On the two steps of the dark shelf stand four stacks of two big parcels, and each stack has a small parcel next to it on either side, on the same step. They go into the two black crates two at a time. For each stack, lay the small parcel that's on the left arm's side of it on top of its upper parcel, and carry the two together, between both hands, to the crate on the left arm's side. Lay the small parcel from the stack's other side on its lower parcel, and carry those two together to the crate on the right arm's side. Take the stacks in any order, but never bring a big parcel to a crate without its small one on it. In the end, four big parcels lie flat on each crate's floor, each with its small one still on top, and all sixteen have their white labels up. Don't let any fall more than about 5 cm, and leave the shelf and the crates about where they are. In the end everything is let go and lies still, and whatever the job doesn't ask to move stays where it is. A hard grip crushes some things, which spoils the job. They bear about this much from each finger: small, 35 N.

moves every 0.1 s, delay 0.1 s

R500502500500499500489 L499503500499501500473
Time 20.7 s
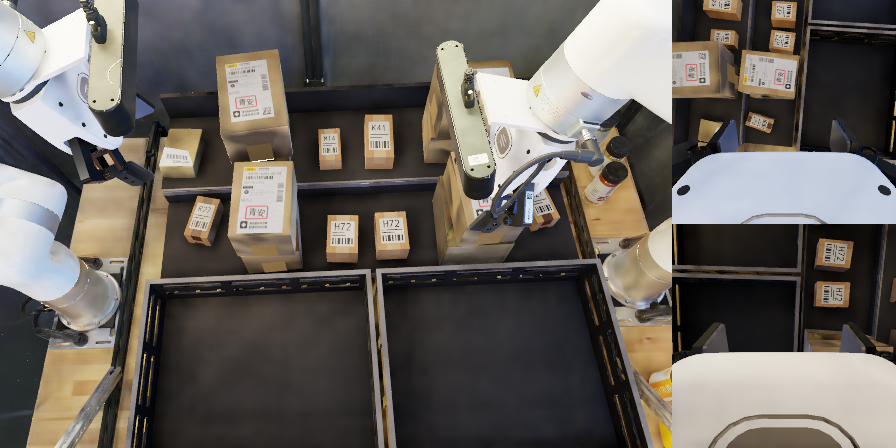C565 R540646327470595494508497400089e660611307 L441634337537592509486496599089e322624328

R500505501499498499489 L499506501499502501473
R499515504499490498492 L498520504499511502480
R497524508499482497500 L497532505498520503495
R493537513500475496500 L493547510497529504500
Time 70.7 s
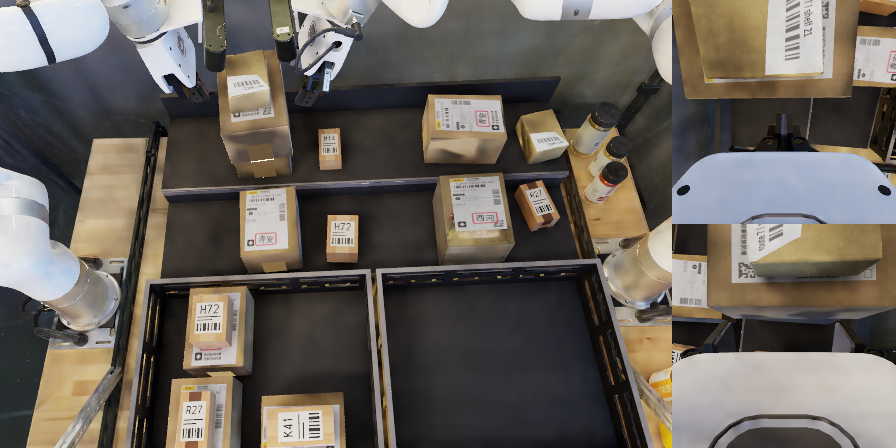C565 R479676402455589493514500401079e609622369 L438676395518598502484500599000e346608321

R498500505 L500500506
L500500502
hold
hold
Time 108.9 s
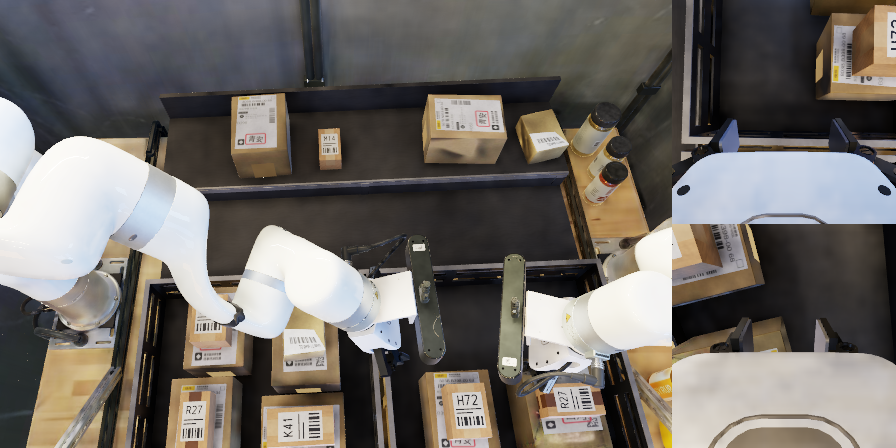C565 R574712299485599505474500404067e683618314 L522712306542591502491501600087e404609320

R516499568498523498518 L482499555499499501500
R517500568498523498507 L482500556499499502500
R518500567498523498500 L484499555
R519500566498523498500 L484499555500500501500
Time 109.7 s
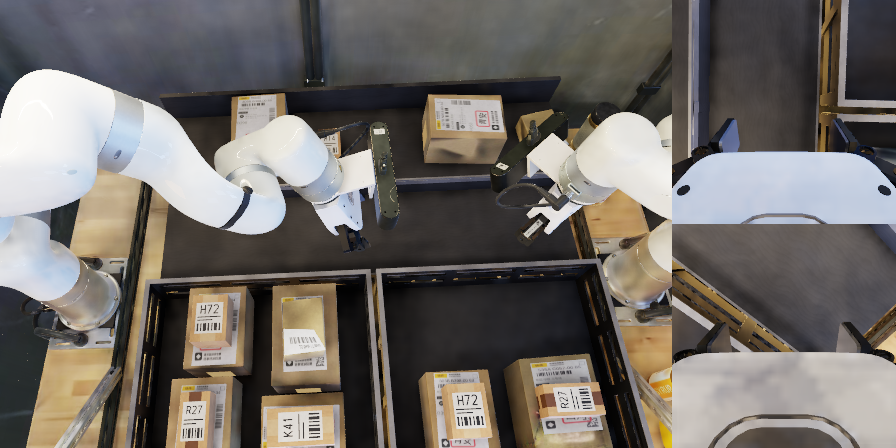C565 R589712355497600506421501439085e680624299 L507712355537593502492501600087e395605328

R519501563496523499500 L485498558
R518501563496522499500 L485499558500500501500
R517501563497520499500 L484499559
R517501563497517499500 L485499558500499502500
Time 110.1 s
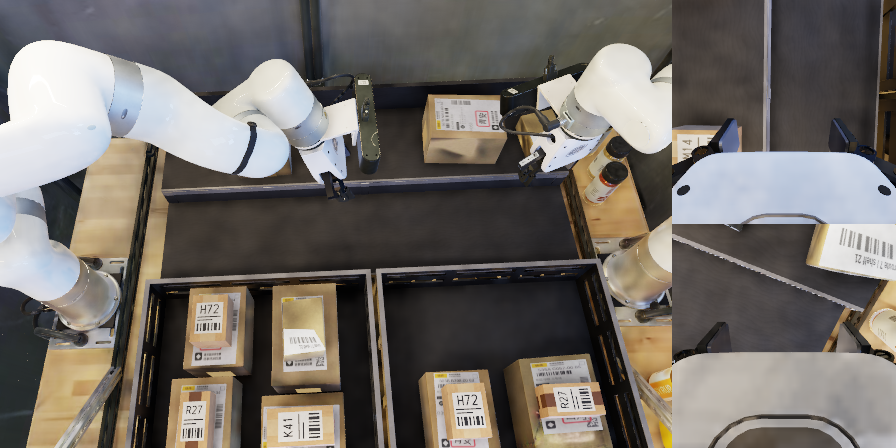C565 R597711382500600503406501466085e662614303 L500712379536593502493501600087e396606332

R515501556497513500500 L487500548501500502500
R512501550498510500500 L490500540
R507501531499505500500 L494501522500501500500
R503501515 L497500511
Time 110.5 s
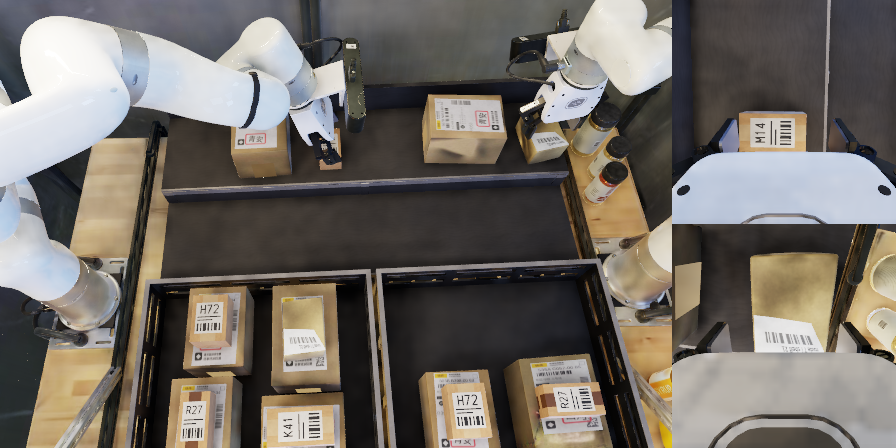C565 R601712402500600500402500480085e650607315 L495712396534594503493500600087e398607336

R501500506 L500500502
R501500502
hold
hold
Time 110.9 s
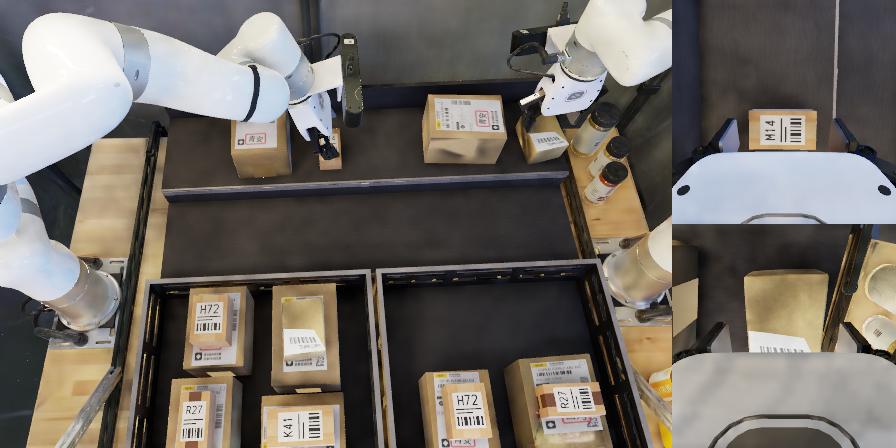C565 R602712403500600500402500480085e648606318 L495712396534594502494500600087e398608337

hold
R501505499500501500500 L500505499499500501500
R502509497499501499500 L499510499
R502516497 L499518499
R500520499 L499523499
R501521498 L499524498
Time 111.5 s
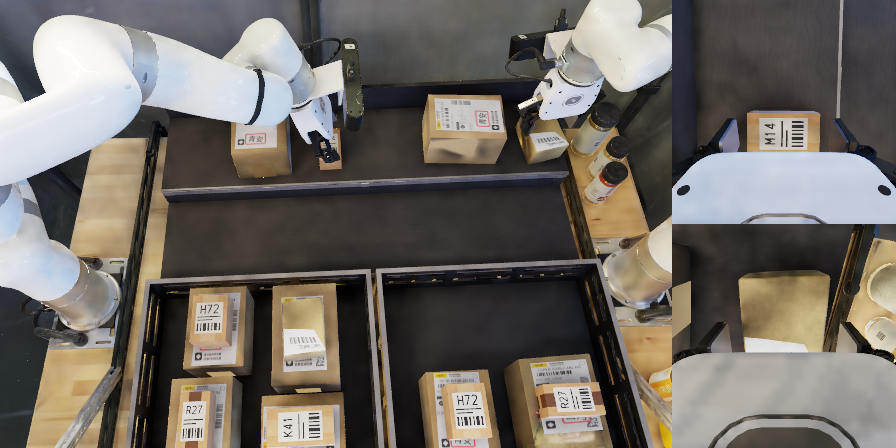C565 R602717403500600500402500481085e647605320 L495718396534594502494500600087e401609338

R500518499 L499520499
R500511499500500500500 L500513500
R500506499 L500508500
R500502500500500501471 L500502500501501500482
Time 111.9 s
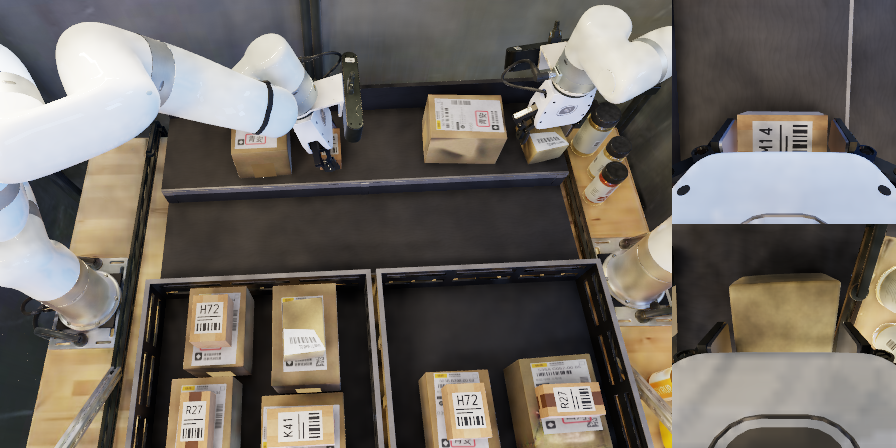C565 R602722403500600500402500481085e646605323 L495724396533594501494501600087e403610340

R500500500500500500471 L500500500501501500482
R500500500500500500478 L500499500500500500487
R499500500500500500492 L500499499500500500494
R500500500500500500493 L500500499500500500494
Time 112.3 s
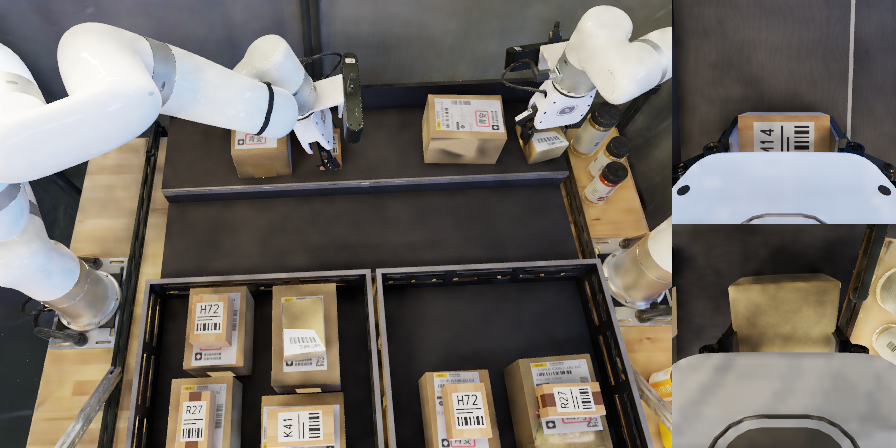C565 R602722404500600500402500481063e646605323 L495724396533594502494500600076e404610340

R500500499500500500493 L500500499500500500494
R500500499500500500493 L500500500500500500504
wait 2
R499495502501500501490 L500497501
R498489504 L501494502501500499500
R497472505502500501504 L502481503
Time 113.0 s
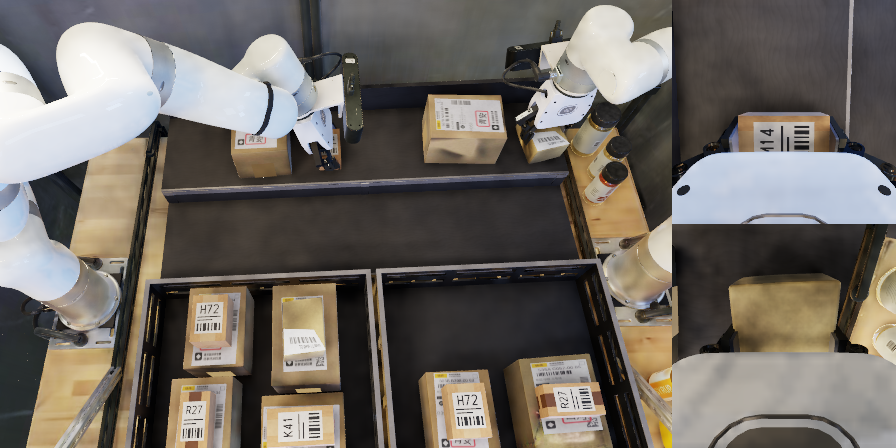C565 R602720404500600501402500481062e647605321 L495723397534594503494499600076e402610339

R496457506503498501500 L501470502
R497447506503487501500 L498459504
R498444503501478501500 L494454504
R489450502501472500500 L481453505501499498500
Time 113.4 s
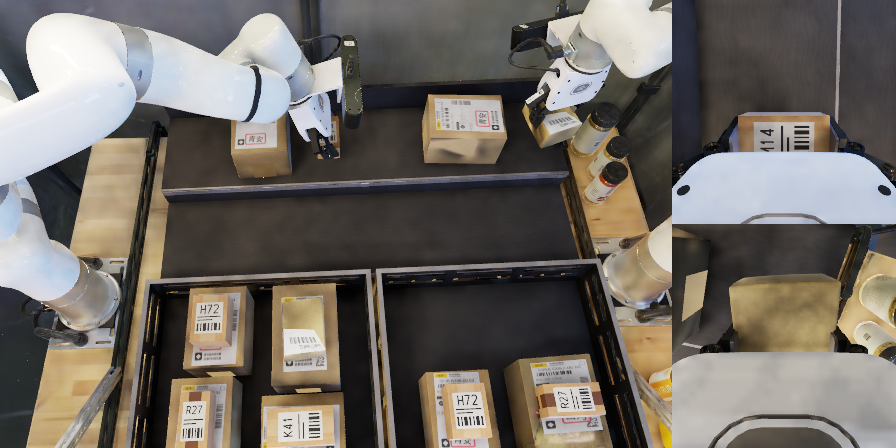C565 R602701404500600500407500462062e650606315 L493709397533594502494500600076e395607335

R481456501501466500500 L470453505501498498500
R464474499499463500500 L456461505500497500500
R450488500499464500500 L450469505
R442502497499464499500 L450489504499498500500
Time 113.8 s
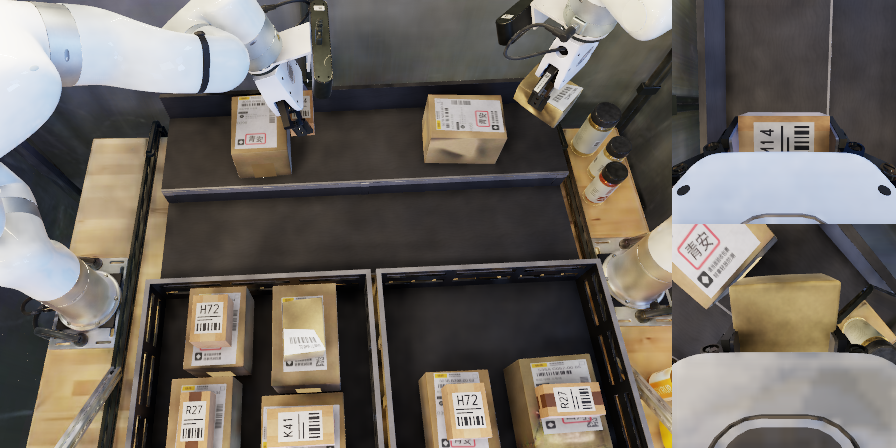C565 R588689403500600500441500420062e650606320 L477693398533594503493499600076e381603329

R438507498499464500500 L453506503
R443518499499466499500 L463519501
R450527500500470500500 L475523501
R468523499500480500500 L487518500
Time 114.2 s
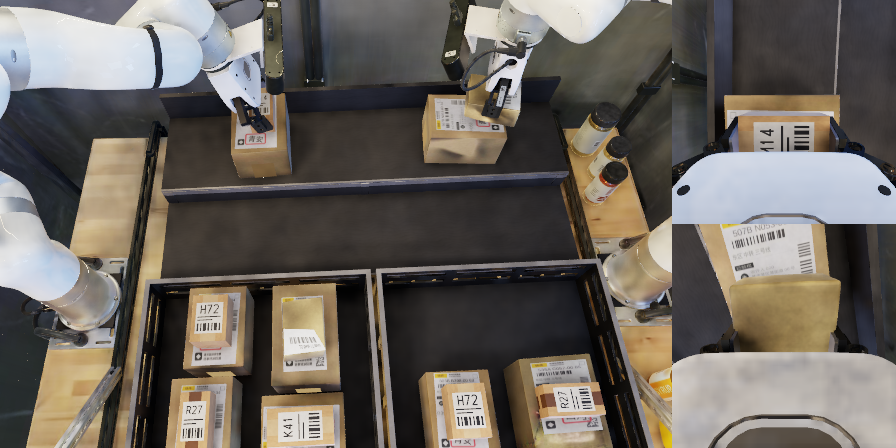C565 R564696403500600500488500401062e643604333 L462699399534594503492500600076e373602325

R484514500500489500500 L494510501
R493505502500495501500 L499503502
R498502500
hold
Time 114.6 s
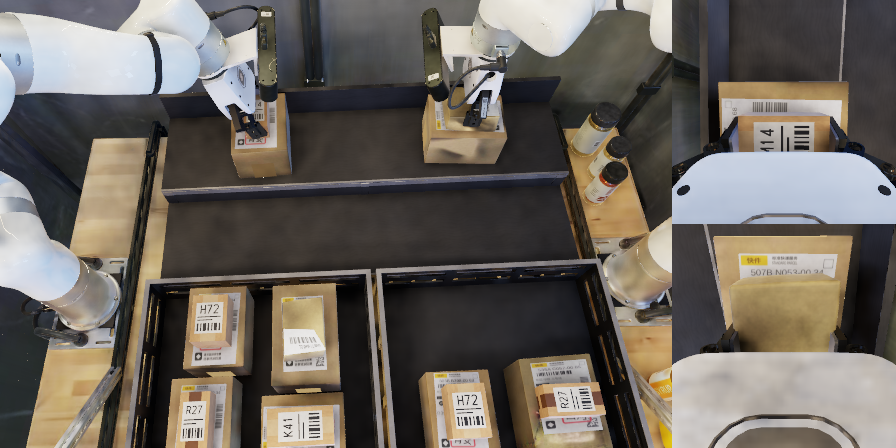C565 R560699403500600500498500400062e639604338 L461701400533594503491500600076e373602325

hold
hold
R499500500500500500522 L500500500500500500514
R500499500500500500522 L500499500501500500512
R501499500500500500517 L504496500501501499510
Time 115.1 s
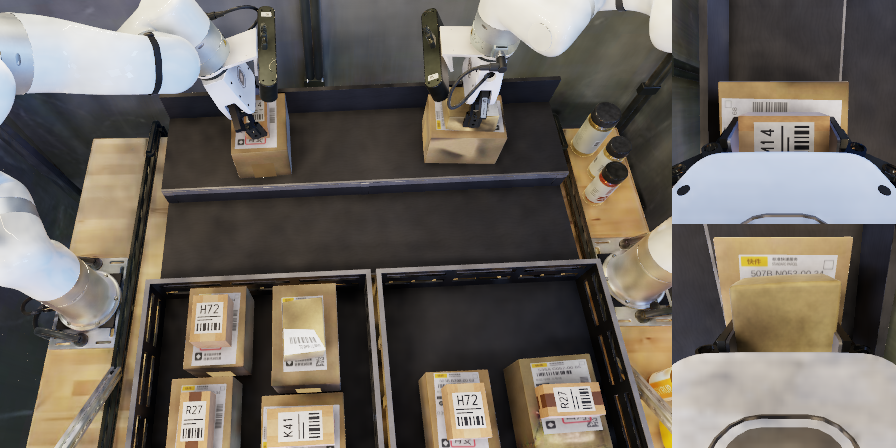C565 R560699403500600500498500400079e639604337 L461701400533594503491500600085e373602325

R501499500500500500505 L507493500
R505500499500501501500 L523494501
R509500499 L537498502500501499500
R516500500500501502500 L552501501500503498460
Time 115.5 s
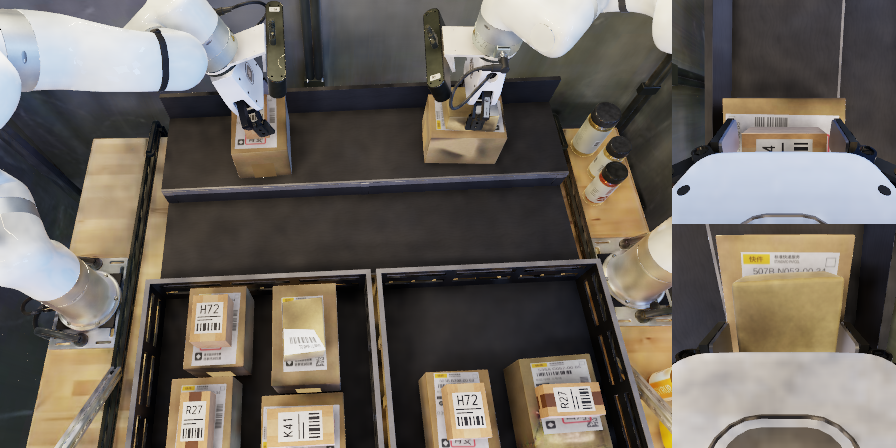C565 R562699403499600500497500400083e641604335 L470699400535594502492500600087e378603328

R520500500500501503500 L560500504500503497460
R526499501500501503500 L565500504501504497468
R528499500501501503500 L565501505501503497488
R530499500501501503500 L566501504501503497500
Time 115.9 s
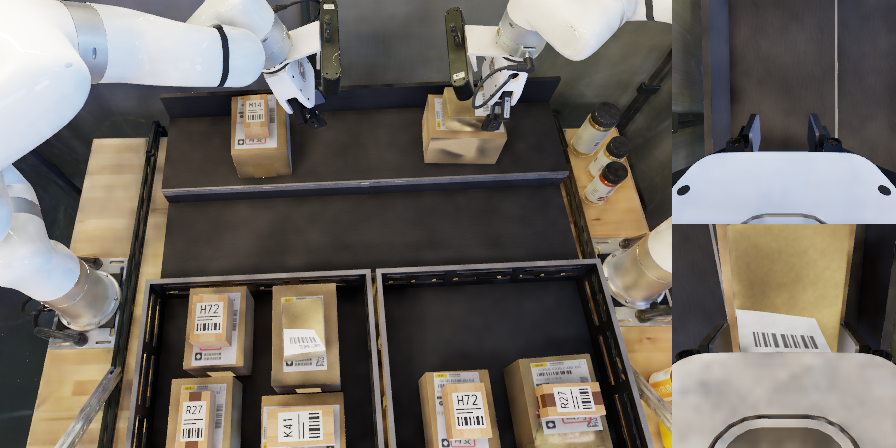C565 R571699403494600500497500400083e646604329 L495699402539592501496500600047e394607335

R530500499500501503500 L566500504501503497500
R526499500500501503460 L566500504501503497500
R523499500500500503460 L565500504501503497500
R517500501500500502460 L556501503500502498500
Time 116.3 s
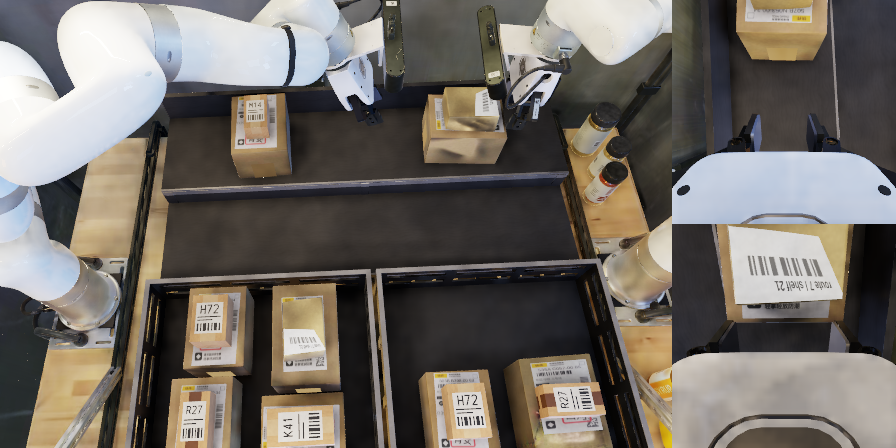C565 R582699402489599500498500400055e652605323 L522698403543590500500500600046e410614342

R512500501500501502460 L548501502500502498500
R506500500500500501460 L530500502
R504500500500500501470 L515501500
R502501500500500500488 L505500500
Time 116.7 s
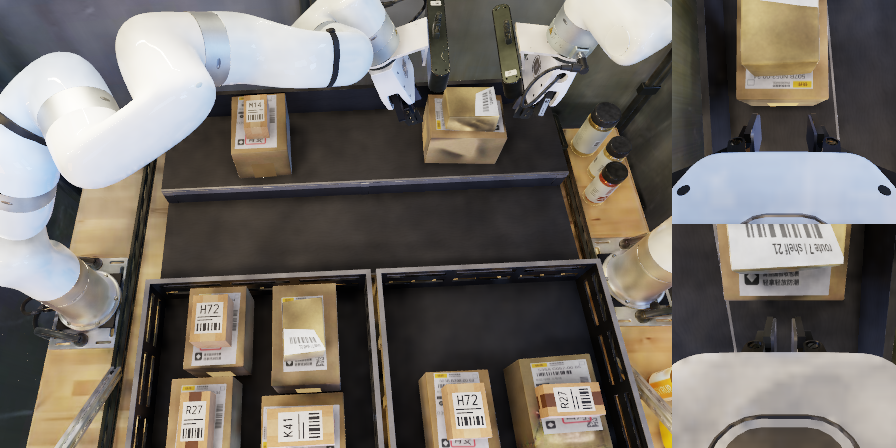C565 R585699403488599500498500400000e654606320 L535699404545589499502500600046e420622346

hold
hold
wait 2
R501504499 L500505499499500500500
R501509498 L499511498
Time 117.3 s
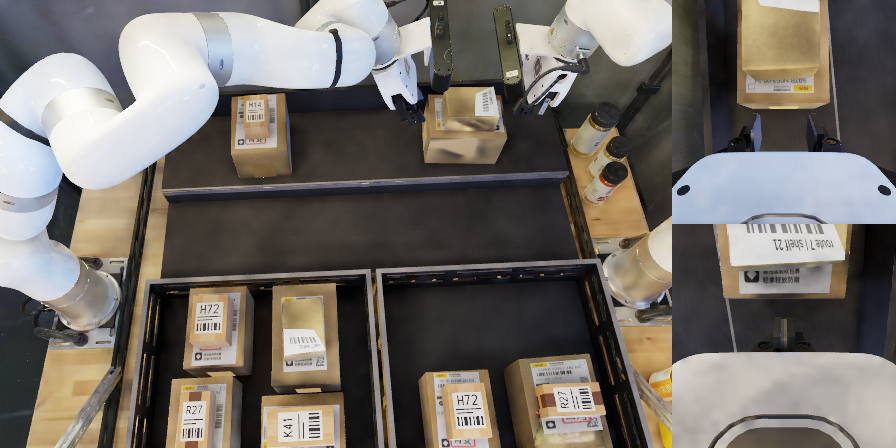C565 R585700403488599500498500400000e654606320 L536699403545589499502500600046e421623346

R501515498 L499520499
R500519499 L500526499
R498518499 L501525500
R497515499 L502520500
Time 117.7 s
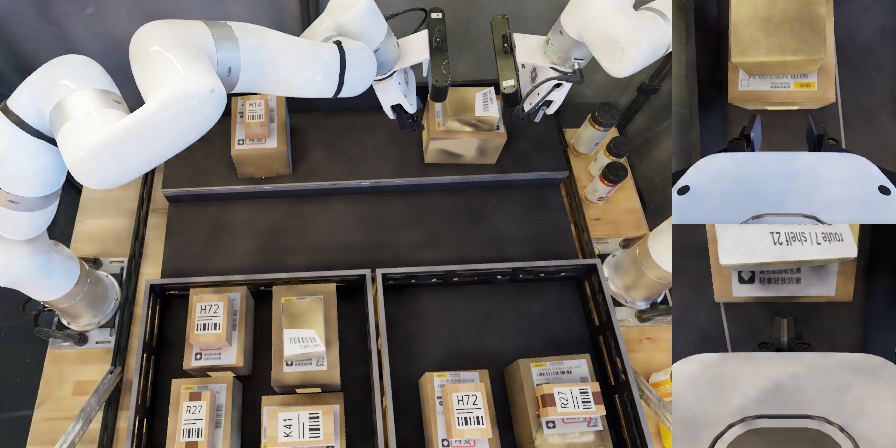C565 R585706403488599501498500400000e652605322 L536708403545589499502500600046e422624347

R495509500 L504512501
R494505500 L506506501
R494502500 L506502501
R494500500 L505501500
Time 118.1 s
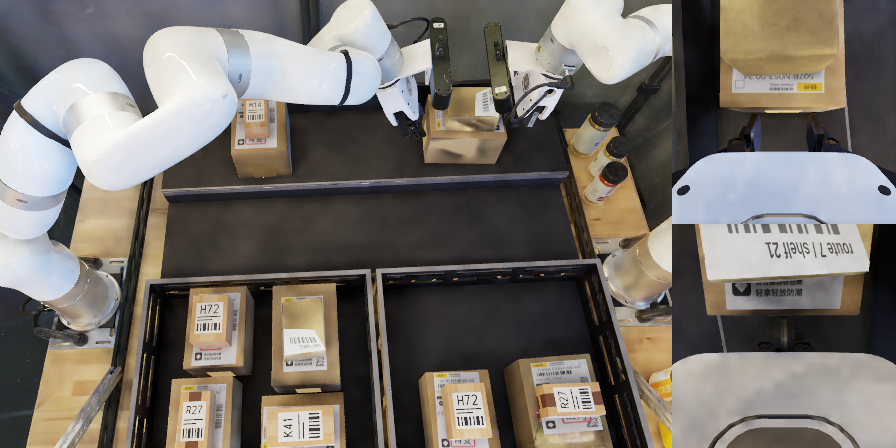C565 R583709403488599500498500400000e651605324 L538711404545589499502501600046e424627348

R494497501501500501500 L505497498
R494495501 L505494497501500499500
R495491501 L506490496
R494487501501499501500 L506486495
